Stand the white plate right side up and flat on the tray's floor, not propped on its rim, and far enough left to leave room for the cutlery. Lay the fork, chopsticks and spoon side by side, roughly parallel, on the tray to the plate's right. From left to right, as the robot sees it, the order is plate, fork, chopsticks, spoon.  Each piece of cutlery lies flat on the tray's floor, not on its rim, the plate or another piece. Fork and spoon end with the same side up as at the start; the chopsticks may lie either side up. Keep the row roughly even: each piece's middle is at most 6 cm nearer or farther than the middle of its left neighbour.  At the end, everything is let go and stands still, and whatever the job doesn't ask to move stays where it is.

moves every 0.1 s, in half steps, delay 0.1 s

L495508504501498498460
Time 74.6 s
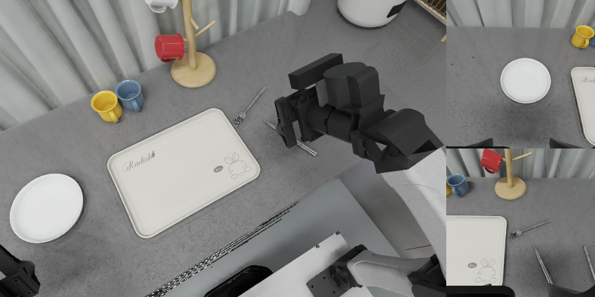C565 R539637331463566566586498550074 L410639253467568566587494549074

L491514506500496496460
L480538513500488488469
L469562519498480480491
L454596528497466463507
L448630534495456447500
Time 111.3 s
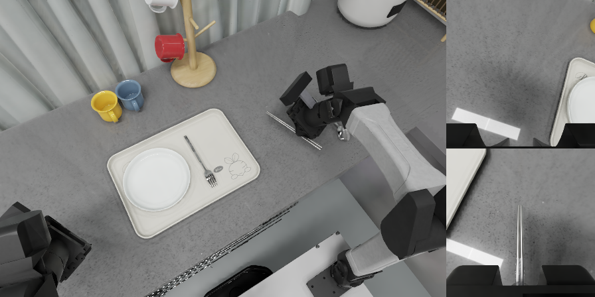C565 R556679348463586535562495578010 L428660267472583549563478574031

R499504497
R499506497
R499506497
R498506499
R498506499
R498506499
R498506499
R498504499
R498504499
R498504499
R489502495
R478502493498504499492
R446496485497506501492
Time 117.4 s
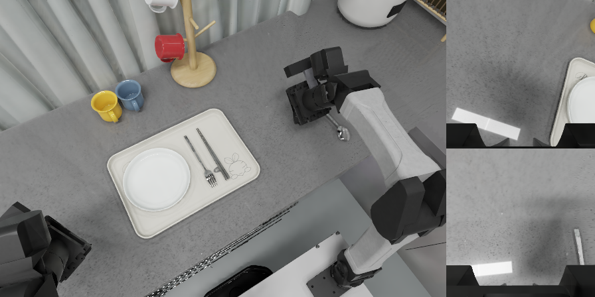C565 R560676357482589543590497544034 L428660267472583549563478574031

R618480548509484501500
R606490553511484502500
R572518536506486501500
R546538524505488503500
R521544516505490503500
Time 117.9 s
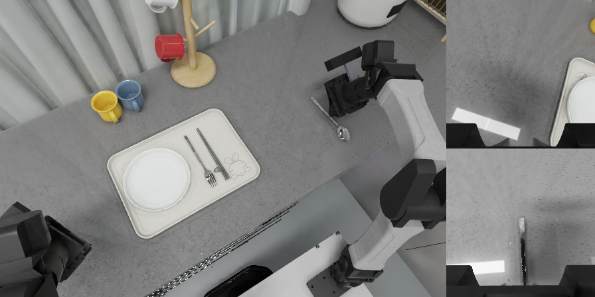C565 R585678365482588544588495547034 L428660267472583549563478574031

R507554497500492504500
R501554491492494505500
R504546490488496504500
R505532496491498504500
R505522496493500503500
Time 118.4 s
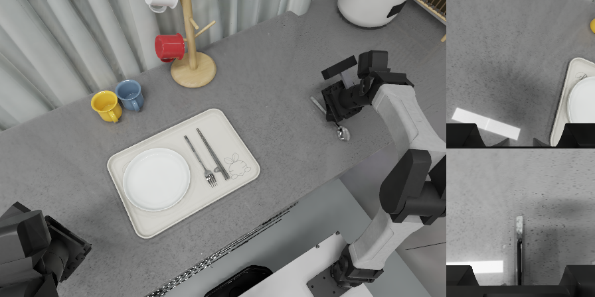C565 R585689366479589541586497550034 L428660267472583549563478574031

R507508497
R507502497
R506500499
R507500497
R507500497
R507500497
R504500498
hold
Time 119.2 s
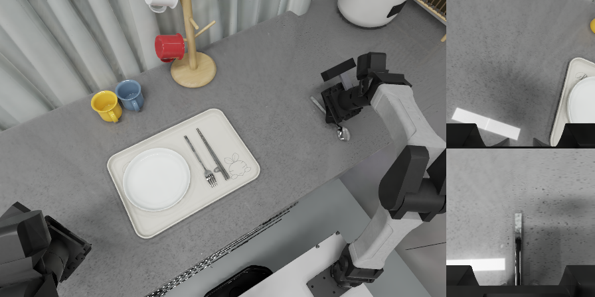C565 R586690366479589540587498550034 L428660267472583549563478574031

hold
hold
R498500499499498502466
R498500499500498500466
R500490500503500499482
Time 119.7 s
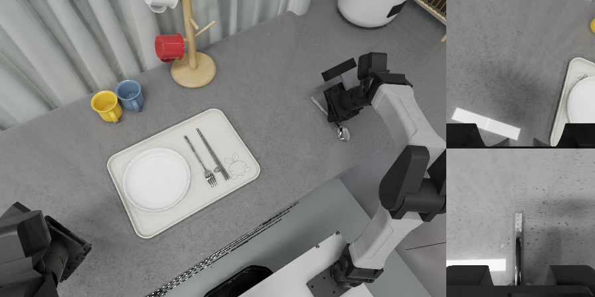C565 R586690366478589540586499551012 L428660267472583549563478574031

R500480500506500499500
R500454500508500498500
R501430503513500499500
R500420504513500499496
R500410514518500497496
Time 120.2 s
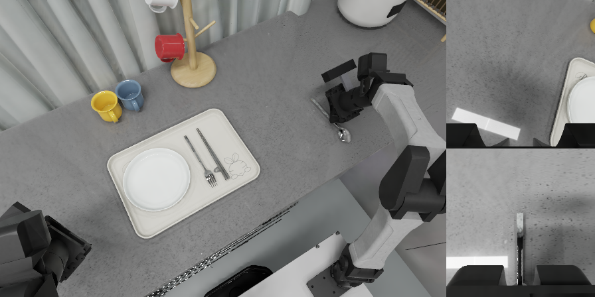C565 R586690364477590537586501551005 L428660267472583549563478574031

R502416520522500499496
R501430517520500498496
R500440514517500499496
R500442514517500499496
R500442514517500499496
